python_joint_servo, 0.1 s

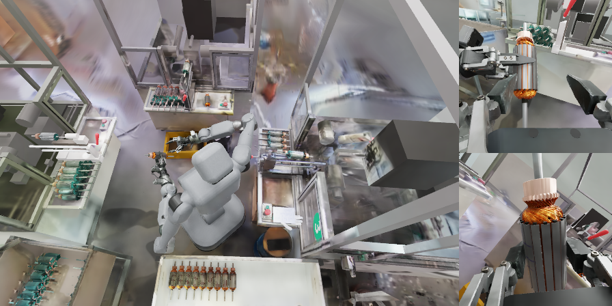R joints -54 53 -119 111 -76 20 -3, -543 -128 405, -95 30 9, 27 61 75, 53. L joints -44 38 -136 -98 70 -19 -14, -532 -45 429, -38 -91 -16, -93 36 11, 71. Camera 440 -235 1852, -39 32 -86, 63 78 0
right.servo_j([-0.946, 0.921, -2.080, 1.930, -1.327, 0.351, -0.056])
right.gripper.move(0.053)
left.servo_j([-0.768, 0.669, -2.381, -1.704, 1.216, -0.332, -0.238])
left.gripper.move(0.071)

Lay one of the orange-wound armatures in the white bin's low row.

right.servo_j([-0.947, 0.925, -2.080, 1.931, -1.324, 0.358, -0.044])
right.gripper.move(0.011)
left.servo_j([-0.747, 0.635, -2.393, -1.719, 1.261, -0.227, -0.170])
left.gripper.move(0.072)
